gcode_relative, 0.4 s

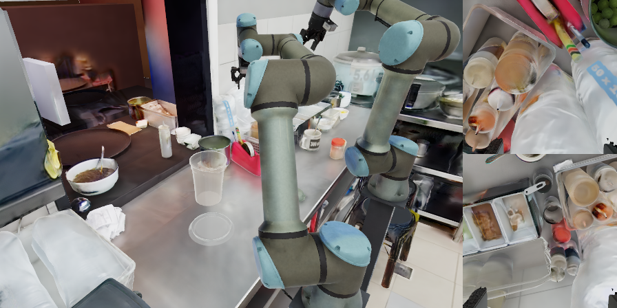R 506 -493 487, 36 -11 -93, 30 95 0, 87. L 640 -219 352, 19 -34 -92, 87 50 0, 73. Camera -100 873 732, 53 -70 -48, -80 -61 0

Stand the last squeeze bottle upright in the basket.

T1 G91 G1 X0.0 Y0.0 Z0.0 A0.0 B0.0 C0.0 S87.6
T2 G91 G1 X68.2 Y81.2 Z2.7 A0.1 B0.0 C10.9 S82.1
